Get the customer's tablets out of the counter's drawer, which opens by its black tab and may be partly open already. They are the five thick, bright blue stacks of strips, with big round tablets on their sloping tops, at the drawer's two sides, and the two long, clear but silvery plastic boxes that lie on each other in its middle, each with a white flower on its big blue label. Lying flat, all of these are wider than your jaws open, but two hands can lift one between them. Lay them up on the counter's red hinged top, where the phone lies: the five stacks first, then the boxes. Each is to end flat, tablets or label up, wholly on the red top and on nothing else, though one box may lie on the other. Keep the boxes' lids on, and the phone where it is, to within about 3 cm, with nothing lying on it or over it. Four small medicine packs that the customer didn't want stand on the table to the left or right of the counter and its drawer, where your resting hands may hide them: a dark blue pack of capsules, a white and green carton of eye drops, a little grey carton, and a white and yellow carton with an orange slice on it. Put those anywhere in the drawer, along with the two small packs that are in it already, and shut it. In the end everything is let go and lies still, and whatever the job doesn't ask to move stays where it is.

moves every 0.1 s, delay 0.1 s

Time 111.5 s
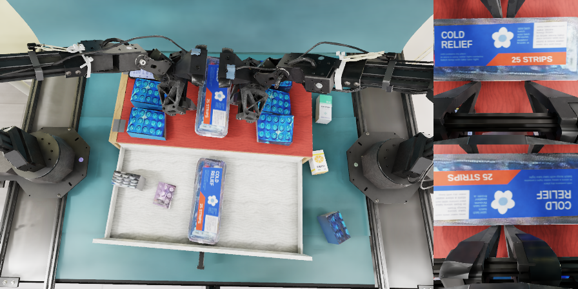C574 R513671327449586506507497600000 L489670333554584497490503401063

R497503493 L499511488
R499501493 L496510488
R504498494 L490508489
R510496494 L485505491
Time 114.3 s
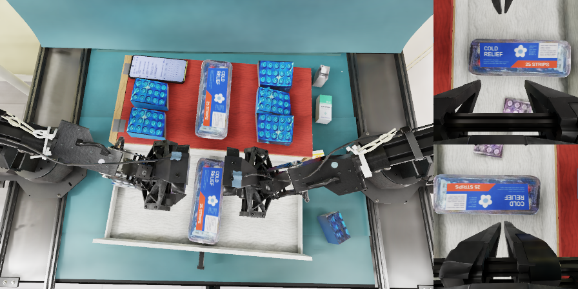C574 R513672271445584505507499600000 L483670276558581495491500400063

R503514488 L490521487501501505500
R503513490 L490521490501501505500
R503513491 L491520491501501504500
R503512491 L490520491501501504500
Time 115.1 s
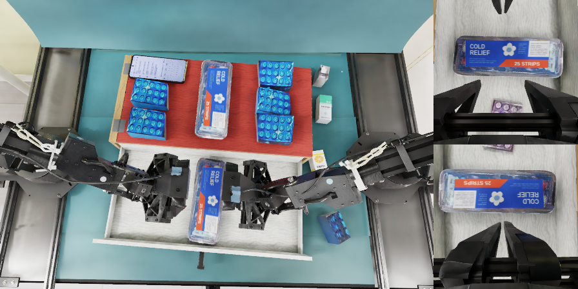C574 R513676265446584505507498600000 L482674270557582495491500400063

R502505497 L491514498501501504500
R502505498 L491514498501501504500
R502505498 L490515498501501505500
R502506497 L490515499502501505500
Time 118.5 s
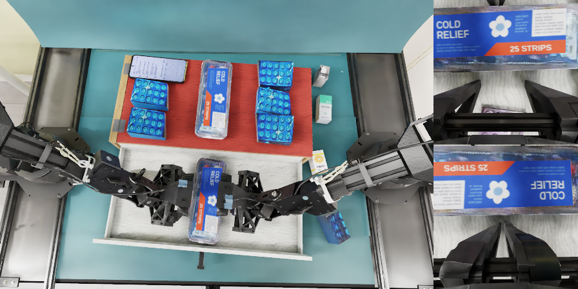C574 R512696263447585507510498600000 L481696268554584493486501401063

L501499501
L501498500
L501498499
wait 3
R493499500 L506500499
R487499502 L513500499
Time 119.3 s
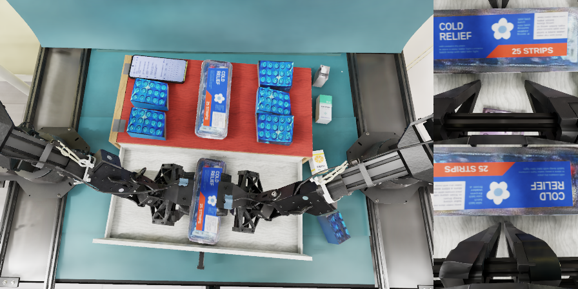C574 R511696263447585507510498600000 L482696269554584493487500401063

R486500503 L514500499
R488503504 L512502500
R490501506 L509500500
R490497506 L509496500
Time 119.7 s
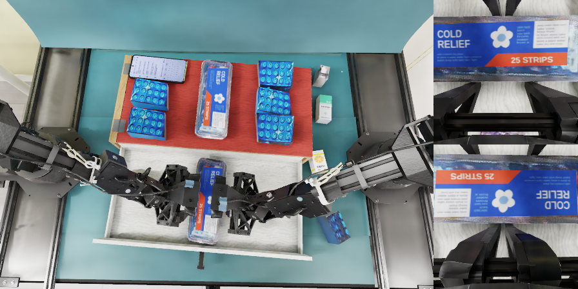C574 R509696262448585507509498600000 L484697268553585493486501401063

R491479508 L509478501
R492463509 L508462502
R492456509499502502500 L508455502499500497500
R491457507499503503500 L508458501498499497500
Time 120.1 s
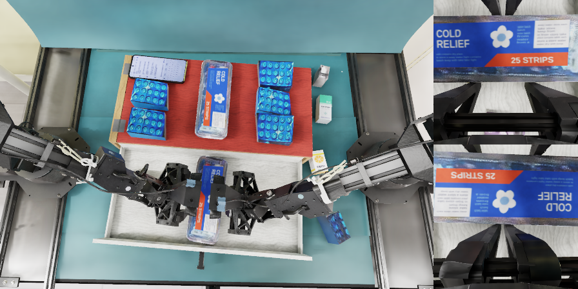C574 R509691262450586507508497600000 L484691269552585494485502401063

R492472507499502503500 L508472500498499497500
R492482507499501503500 L508482500498499497500
R491489507500501503500 L508489500499499497500
R491490507500501503500 L508490501499500497500
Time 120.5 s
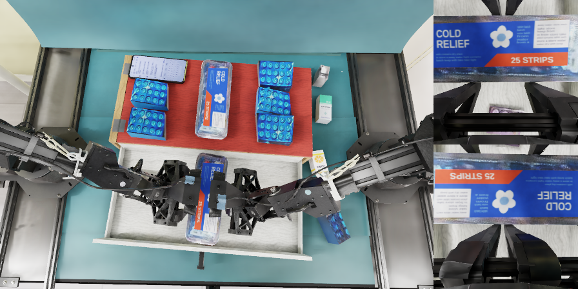C574 R509684262450586507509498600000 L484685269551586493486501401063

R491490507500501503500 L508491501499500497500
R492491507500501503500 L508491500499500496500
R492492506500501503500 L508491500499500496500
R492491506500501503500 L508491500500500496500
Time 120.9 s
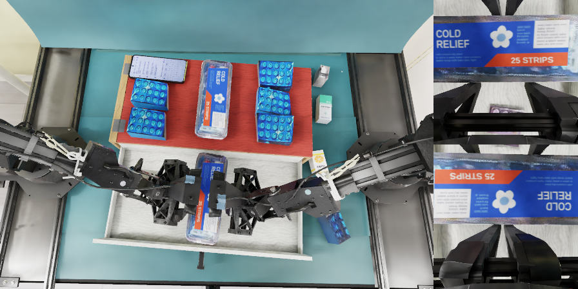C574 R509684263450586507509497600000 L485685269551586493486501401063

R492492506500501503500 L508492500499500497500
R492492506499501503500 L507492500499500497500
R492491505499501503500 L507492500499500497500
R492492505499501503500 L507492500500500496500
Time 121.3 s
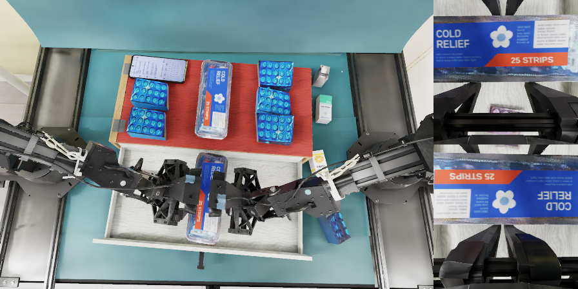C574 R509684263450586507509497600000 L485684269551586493486501401063

R492491506500501503500 L507492500500500496500
R491491506500500503500 L507492500499500497500
R491491505500500504500 L507492499499500497500
R491491505499501504500 L507492499499500497500
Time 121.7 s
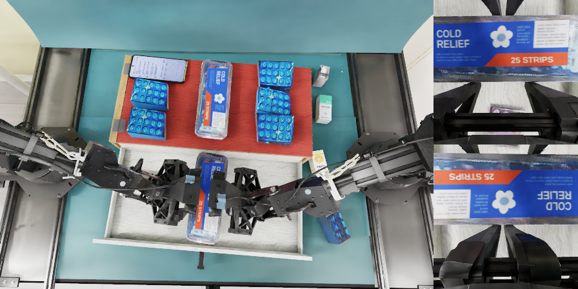C574 R509684263450586507509497600000 L485684269551585494486501401063

R491491505499501504500 L507492499499500497500
R491491505499501503500 L507492499499500497500
R492492505500501503500 L507492499499500497500
R491491505500501504500 L507492499500500497500
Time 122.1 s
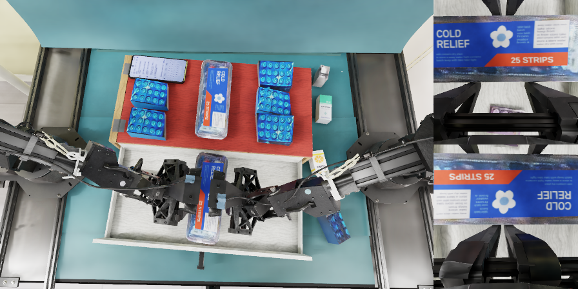C574 R509684263450586507509497600000 L485684269551586494487501401063

R491481505500500504500 L507482500500500497500
R492471505499500503500 L508471499499501496500
R492456504499500503500 L508456498499500496500
R492447505499500503500 L508446498499500496500
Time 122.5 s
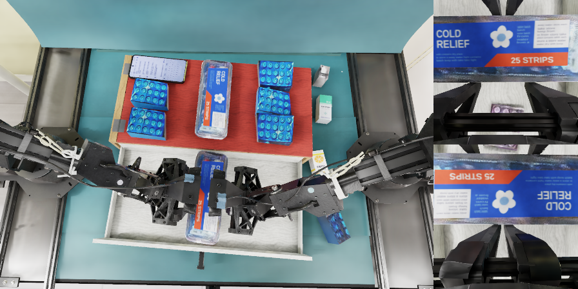C574 R509679263450586507509497600000 L484680269551586494486501401063

R492442509499500503500 L508441504499499497500
R493441514499500503500 L508439509499499497500
R493456528500501503500 L509456523499499497500
R494473540500501503500 L509473535499499496500
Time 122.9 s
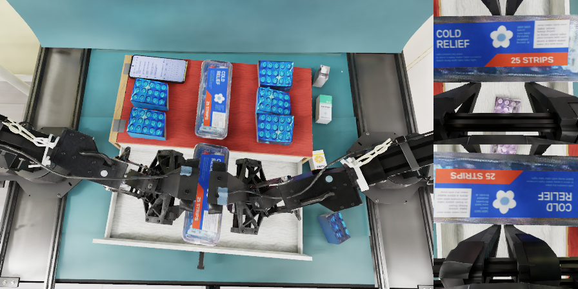C574 R509663264450586505507498600000 L485663271551586494486501401063

R494486542500502503500 L510485536499498497500
R494490545500502503500 L510490538499497497500
R495494546500501503500 L511492540500498497500
R495495543500501504500 L511493537500498496500
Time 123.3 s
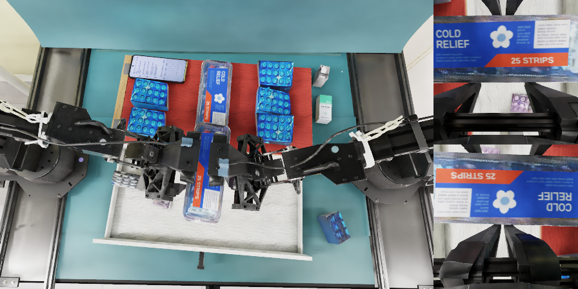C574 R510658277450587505506498600000 L485659283551586494487501401063

R495496543499501504500 L511493536499498496500
R495496543499500504500 L512493537499499496500
R495495539500501504500 L512494533499499496500
R495496539500501504500 L512494533499499497500
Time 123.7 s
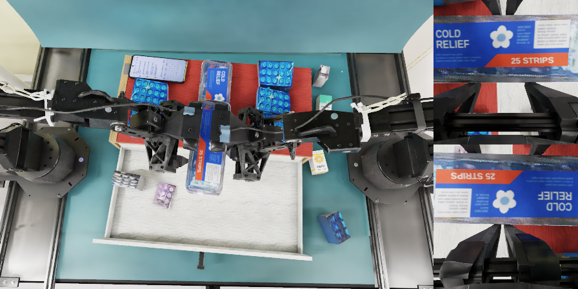C574 R510658292450587505506497600000 L486659298552586495488502401063

R496497537500500504500 L513494532499499497500
R495497534499500504500 L513495529499499497500
R496498535499500504500 L513496530498499497500
R496499536499500503500 L513496531498500497500
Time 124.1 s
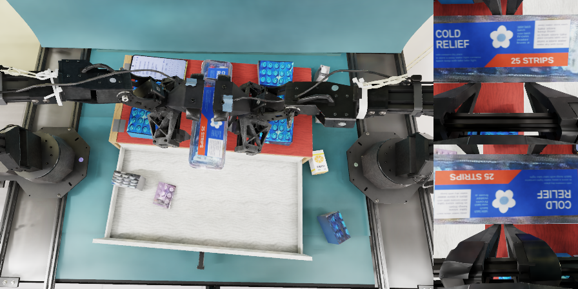C574 R511657305449586506506497600000 L487658311552585497490502401063

R495498533499500503500 L512496529499500497500
R494499533 L511497529
R494500534 L511498530
R494500525 L511498521
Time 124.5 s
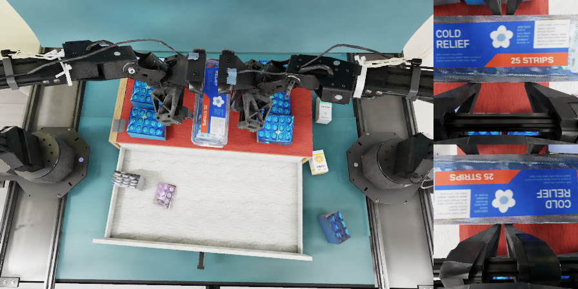C574 R513657319448585506506497600000 L488658324553585497491503400063

R494506515 L510503510
R494511507 L509509503
R494516502 L508514498
R494517499 L507516495
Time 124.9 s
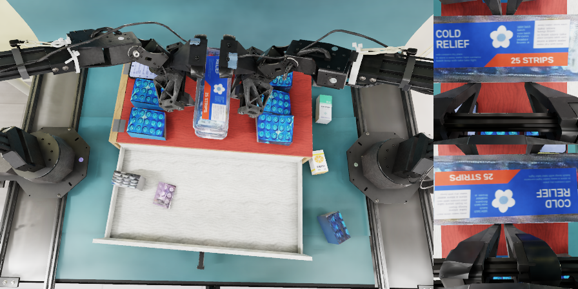C574 R513658326448585507507497600000 L488659332553585498491503400063

R495518494 L507516490
R496516493 L506514489
R497514493 L505512488
R497512493 L504510489
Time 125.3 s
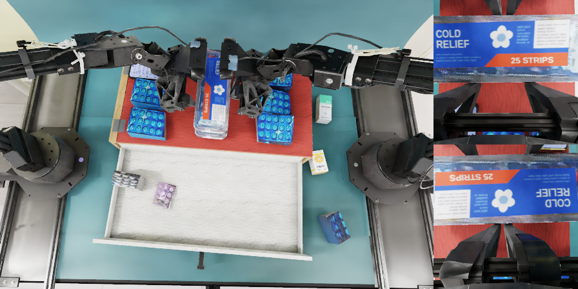C574 R513662327447585507507496600000 L489663333554584498491503400063

R500510493 L501507489
R503508493 L499506490
R508506494 L493504491
R513503493 L488501492
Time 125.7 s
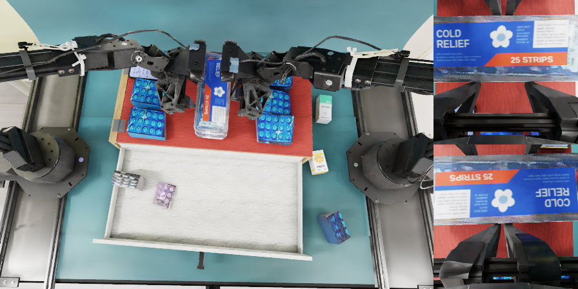C574 R514664327446584507507497600000 L488665332554584497491502400063

R514496494 L487494494
R512490495 L488489495
R515485499499497498514 L490480491
R517481503499496497506 L491474486499498501500
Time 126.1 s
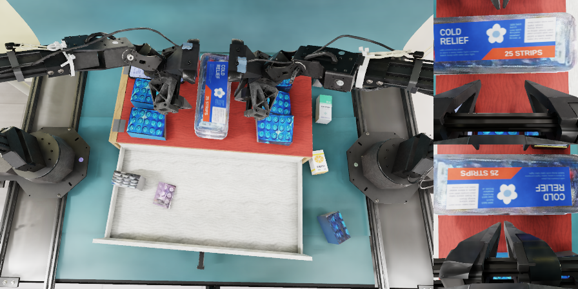C574 R517660325446584506506496600001 L485661330555584496490502401063

R522486509500493497505 L493476474501497501496
R526493513501490496500 L495482461503498500500
R529499515500489496500 L494488455504499501500
R522503509499492496500 L494496467503500501500
